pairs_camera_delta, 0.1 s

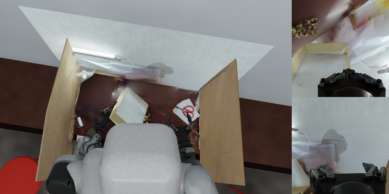R 163 82 1178, -12 -85 52, 99 -12 4, 89. L -148 23 1238, 51 -76 40, -72 -63 -28, 2. Camera 1394, 2 -31 -95

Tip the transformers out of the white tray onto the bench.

L: position x=+0 y=+1 z=+0 grip=-2
